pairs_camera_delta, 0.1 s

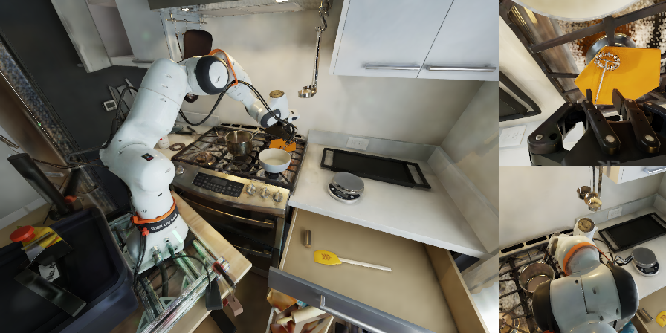R 231 -166 1103, 32 49 81, -76 -38 53, 35. Camera 648, -2 -81 -59

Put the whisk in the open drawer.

position x=-3 y=-10 z=+10 rotation rx=-0.5 ry=+1.5 rz=+0.5 grip=+1
